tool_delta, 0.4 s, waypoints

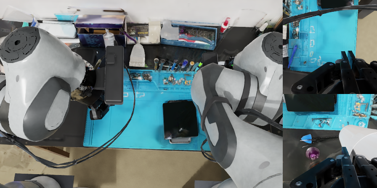R 254 781 272, 0 99 12, -3 -12 99, 5. L -85 689 198, 29 96 0, 1 0 -100, 7. Camera 963, 0 95 30, 100 0 0

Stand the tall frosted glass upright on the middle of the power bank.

R577433493500500500495 L500500500500500500499
